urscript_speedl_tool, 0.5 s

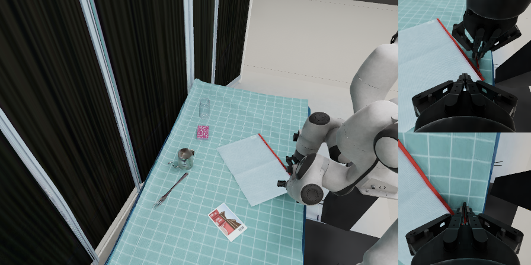R 443 1067 755, 0 100 0, 99 0 -17, 7. L 393 1062 683, 9 78 62, 99 0 -15, 1. Camera 1087, 0 74 68, 100 -1 0

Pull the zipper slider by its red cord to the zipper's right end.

speedl(in_tool([0.166, -0.108, -0.003, 0.00, 0.00, 0.00]), a=5) # right
rq_move(255) # right
speedl(in_tool([-0.001, -0.001, 0.000, 0.00, 0.00, 0.00]), a=5) # left
rq_move(255) # left
